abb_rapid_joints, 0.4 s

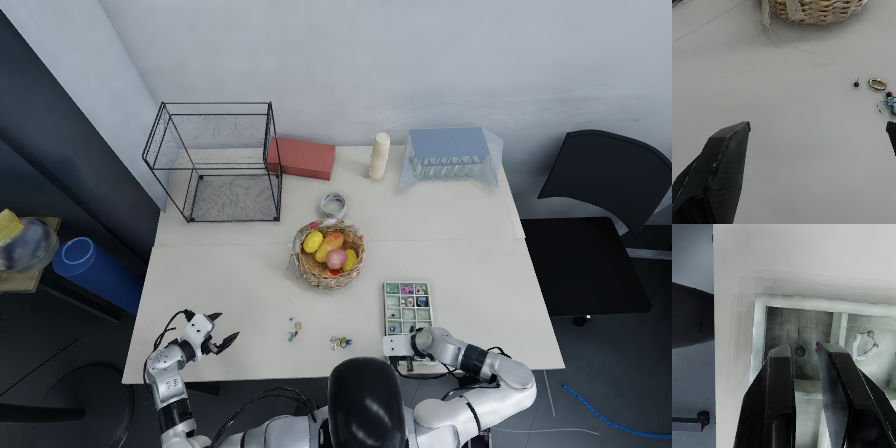R joints -57 -84 69 -35 37 36 37, 180 -131 28, -1 37 -93, 100 0 -2, 11. L joints 12 75 30 13 -48 12 -71, 249 303 144, 61 -61 -50, -70 -71 1, 63. Camera 23 56 1056, 48 -3 -88, -4 -100 1
T_ROB_R: MoveAbsJ [-57.4,-83.9,69.1,-35.2,36.6,35.8,37.2], vmax, fine, tool0;
T_ROB_R: g_MoveTo 11.0;
T_ROB_L: MoveAbsJ [12.4,75.3,29.7,13.4,-48.4,11.6,-70.7], vmax, fine, tool0;
T_ROB_L: g_MoveTo 63.1;

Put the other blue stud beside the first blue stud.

T_ROB_R: MoveAbsJ [-62.7,-84.9,65.0,-39.6,44.8,42.9,36.8], vmax, fine, tool0;
T_ROB_R: g_MoveTo 30.1;
T_ROB_L: g_MoveTo 63.9;
